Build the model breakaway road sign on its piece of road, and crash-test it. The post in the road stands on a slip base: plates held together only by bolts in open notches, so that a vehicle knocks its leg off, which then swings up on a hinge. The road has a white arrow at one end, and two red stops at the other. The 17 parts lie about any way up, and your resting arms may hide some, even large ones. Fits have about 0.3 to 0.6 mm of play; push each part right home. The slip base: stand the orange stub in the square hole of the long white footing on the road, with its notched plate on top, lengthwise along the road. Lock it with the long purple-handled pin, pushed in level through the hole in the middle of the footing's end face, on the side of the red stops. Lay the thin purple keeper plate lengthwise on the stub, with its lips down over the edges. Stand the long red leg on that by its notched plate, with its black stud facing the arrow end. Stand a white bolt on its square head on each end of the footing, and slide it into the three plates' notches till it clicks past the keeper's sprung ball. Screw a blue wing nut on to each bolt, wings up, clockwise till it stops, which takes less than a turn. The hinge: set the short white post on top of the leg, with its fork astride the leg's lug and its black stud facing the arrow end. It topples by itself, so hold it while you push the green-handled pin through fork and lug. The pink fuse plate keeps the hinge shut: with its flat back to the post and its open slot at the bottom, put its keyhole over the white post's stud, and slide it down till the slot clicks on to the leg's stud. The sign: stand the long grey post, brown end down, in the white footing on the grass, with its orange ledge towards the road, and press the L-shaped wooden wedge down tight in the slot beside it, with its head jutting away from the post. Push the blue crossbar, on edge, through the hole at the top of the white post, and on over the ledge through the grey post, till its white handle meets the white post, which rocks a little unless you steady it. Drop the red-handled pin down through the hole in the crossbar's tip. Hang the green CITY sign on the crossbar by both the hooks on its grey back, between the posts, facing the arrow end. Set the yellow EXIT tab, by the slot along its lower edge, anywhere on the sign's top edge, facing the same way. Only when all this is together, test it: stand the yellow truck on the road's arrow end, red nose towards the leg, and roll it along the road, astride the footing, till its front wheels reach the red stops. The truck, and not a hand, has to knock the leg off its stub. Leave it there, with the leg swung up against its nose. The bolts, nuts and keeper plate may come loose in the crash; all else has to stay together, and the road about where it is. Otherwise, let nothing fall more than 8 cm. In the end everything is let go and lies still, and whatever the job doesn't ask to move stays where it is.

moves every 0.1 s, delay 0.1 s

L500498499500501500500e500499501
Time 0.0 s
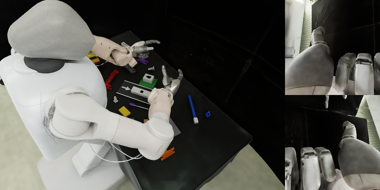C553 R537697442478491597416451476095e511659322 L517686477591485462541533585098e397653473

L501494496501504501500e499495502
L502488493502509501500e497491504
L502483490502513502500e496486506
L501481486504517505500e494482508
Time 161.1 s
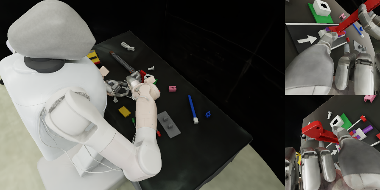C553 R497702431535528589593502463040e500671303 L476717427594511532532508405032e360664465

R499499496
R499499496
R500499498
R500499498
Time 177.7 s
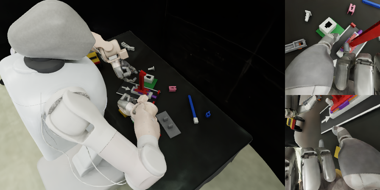C553 R478721410497530595600506501041e503663297 L489709448591540508484554417022e380647477

L512464532531509493500e503477505
L507476520519505496500e502486503
L503491508507501499500e501495501
hold
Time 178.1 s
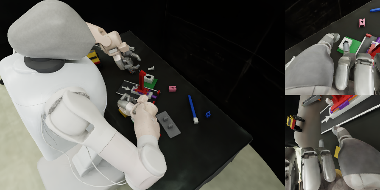C553 R478721410497530595600506501041e503663297 L493697459595529511482582446022e382639479

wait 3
Le500500500
L501501502502501500500e501500500
L502502505504501499500e502500500
L504502507505501499500e503500500
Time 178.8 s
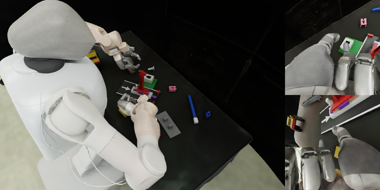C553 R478721410497530595600506501041e503663297 L494698460595528512482583448022e382639479

L506502510507501498500e504500500
L506503511509501498500e505500500
L507503513510501498500e506500500
L509502515512502497500e507500500
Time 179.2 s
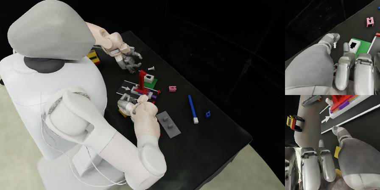C553 R478721410497530595600506501041e503663297 L496699464596525513483589458022e384639479

L510502515514503497500e508500500
L511502515515504497500e509500499
L512500516516504496500e509499499
L512500516517505496500e509499499
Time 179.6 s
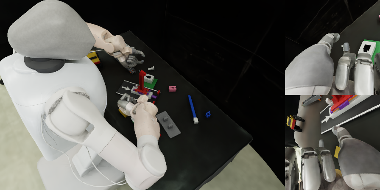C553 R478721410497530595600506501041e503663297 L500700471598517513486597480022e387639479

L513499515518506496500e510499499
L514498513519507496500e511499499
L514496512520508497500e511499499
L515495510521509497500e511499498
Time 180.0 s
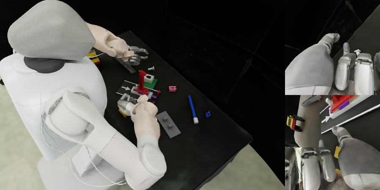C553 R478721410497530595600506501041e503663297 L506699478599509508491599509022e392638479

L515495507522511496500e512498498
L515495504522512497500e512498498
L515495502523513497500e513498498
L515495499524514497500e513497497
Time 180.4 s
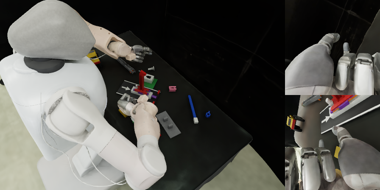C553 R478721410497530595600506501041e503663297 L512697482600504493500590543022e397638478

L515496496524514498500e513497497
L514497493524516499500e513497497
L512499490524517500500e513497497
L511501489525517500500e513497496
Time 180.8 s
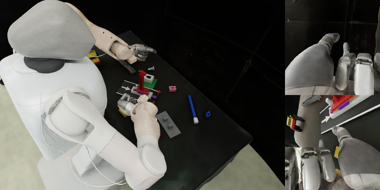C553 R478721410497530595600506501041e503663297 L518696480596508472515568572022e403637476

L510503487525518501500e514497496
L508506486525519502500e513496496
L506509486525519502500e513496495
L503511486524519503500e513496495
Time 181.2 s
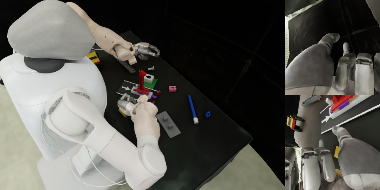C553 R478721410497530595600506501041e503663297 L522698475585525453536538585022e408635475

L501513487524519504500e512495495
L500515490525519505500e512496495
L498517492525519506500e512496495
L496518495523518506500e511496495
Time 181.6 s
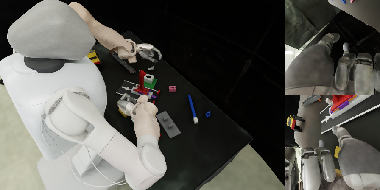C553 R478721410497530595600506501041e503663297 L522704470567549445559509580022e413633473

L494519499523517507500e511496495
L493518502523517507500e510495495
L492517505522516507500e510495495
L492517507521515508500e509495495
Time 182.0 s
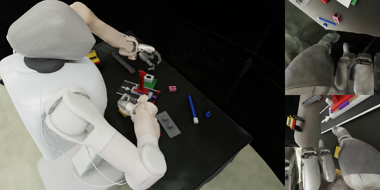C553 R478721410497530595600506501041e503663297 L519712470547574452578491562022e418631470

L492515510521514508500e509496495
L491513513520513507500e508496495
L492511515519512507500e507496495
L492509516517511507500e507497495
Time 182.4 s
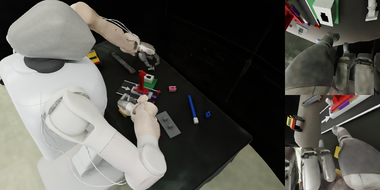C553 R478721410497530595600506501041e503663297 L516718475529591470590485540022e421630468

L493508516516510506500e506497496
L494506515515509506500e506497496
L495504515513507505500e505497497
L496503514511506504500e504498497
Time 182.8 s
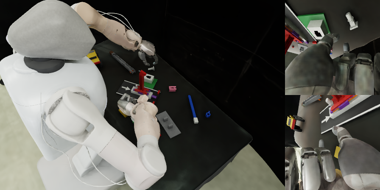C553 R478721410497530595600506501041e503663297 L513721482517598489596486523022e424628466

L496502512510505504500e503498498
L497501509508504503500e502498498
L498500508505503502500e502499498
L499500504503502501500e501500499
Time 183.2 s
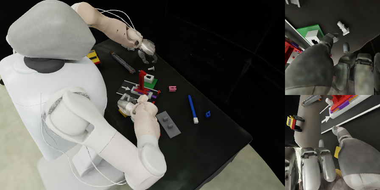C553 R478721410497530595600506501041e503663297 L511722486512599501598488514022e425628466

Le501500500
hold
hold
hold
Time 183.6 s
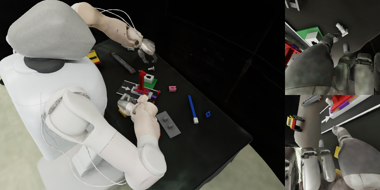C553 R478721410497530595600506501041e503663297 L511722487511599503599489513022e425627465

hold
L500500501500500500532
L500500501500500500532
L500500500500500500516
hold
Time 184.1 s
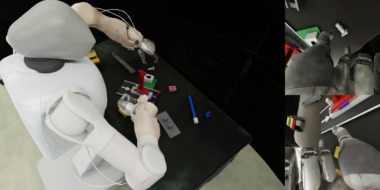C553 R478721410497530595600506501041e503663297 L511722487511599503599488513052e425628465

hold
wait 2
L500506500
L501512500
L502515499
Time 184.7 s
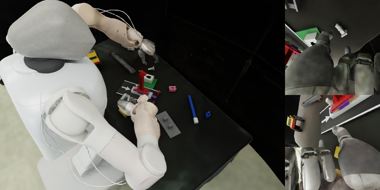C553 R478721410497530595600506501041e503663297 L511724487511599503598488513053e426629465

L502512499499500501500
L501511498
L501512499
L501512499
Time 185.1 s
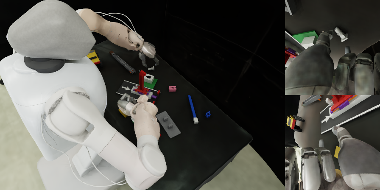C553 R478721410497530595600506501041e503663297 L512729487510599502599489513053e427635463

L501510499
L501509499
L501507499
L501506500
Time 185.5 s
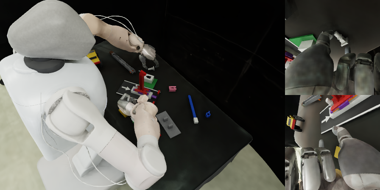C553 R478721410497530595600506501041e503663297 L512733487510599502599489513053e428639462

L500506500
L500506499500500500494
L500504499500500500494
L500502499499500500485
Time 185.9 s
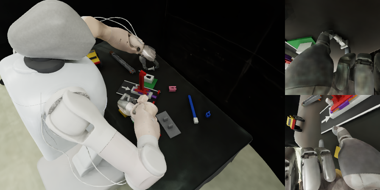C553 R478721410497530595600506501041e503663297 L512735487510599502599489513051e428642461

L500501500500500500488
L500501500500500500485
L500500500500500500487
L500498499500500500487
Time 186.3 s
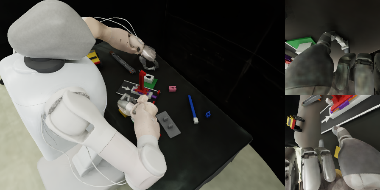C553 R478721410497530595600506501041e503663297 L513735487511599502599489513040e428642460

L500497500500500500487
L500491501
L499487500
L500486502
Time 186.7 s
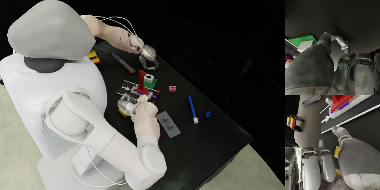C553 R478721410497530595600506501041e503663297 L513733487511599502599489513040e428640461

L500490502
L500495501
hold
hold
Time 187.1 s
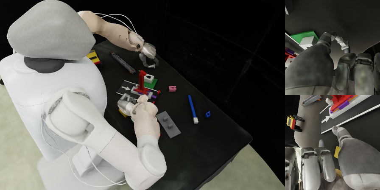C553 R478721410497530595600506501041e503663297 L513730487511599502599489513040e428636463

hold
L500500499499499500490e499501500
L501500495496497498490e498501502
L504499489491494496490e496501503
L506497484487490494490e494501505
